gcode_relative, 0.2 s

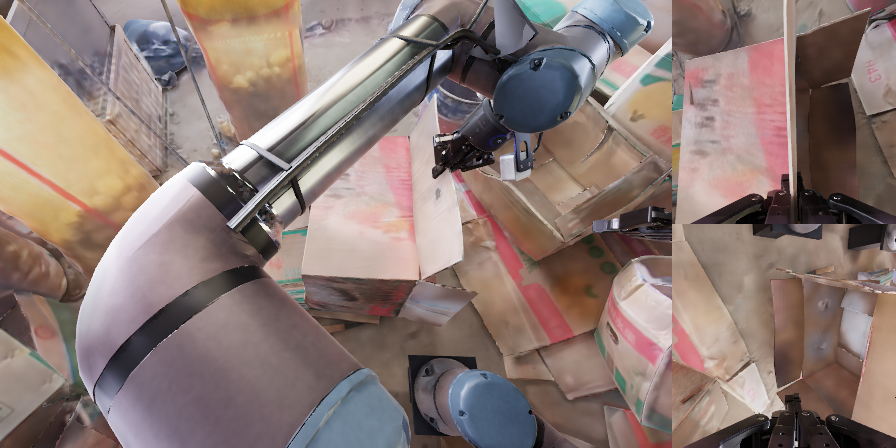R 308 -482 474, 32 52 -79, 3 83 56, 0. L 425 -197 474, 2 30 -95, -4 -95 -30, 5. Camera 82 0 945, 42 3 -91, 3 -100 -1

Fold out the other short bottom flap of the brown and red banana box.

T1 G91 G1 X0.0 Y0.0 Z0.0 A0.0 B0.0 C0.0 S0.0
T2 G91 G1 X-0.1 Y-7.7 Z-6.0 A1.0 B0.1 C0.0 S0.0
